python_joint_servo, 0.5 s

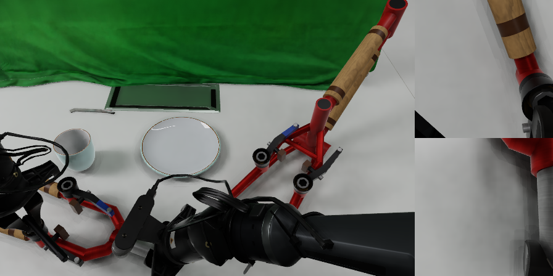R joints 58 118 -69 20 19 -30, 227 111 13, 16 46 -87, 94 -34 0, 25. L joints 0 87 -54 1 63 -50, 250 307 85, -3 0 -100, 78 -63 -3, 10. Camera 33 40 536, 67 -3 -75, 0 -100 3
right.servo_j([1.012, 2.051, -1.212, 0.350, 0.325, -0.530])
right.gripper.move(0.025)
left.servo_j([0.008, 1.523, -0.939, 0.015, 1.093, -0.866])
left.gripper.move(0.010)

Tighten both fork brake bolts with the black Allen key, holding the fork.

right.servo_j([1.011, 2.060, -1.211, 0.354, 0.329, -0.534])
right.gripper.move(0.017)
left.servo_j([0.026, 1.516, -0.914, 0.008, 1.075, 0.118])
left.gripper.move(0.000)
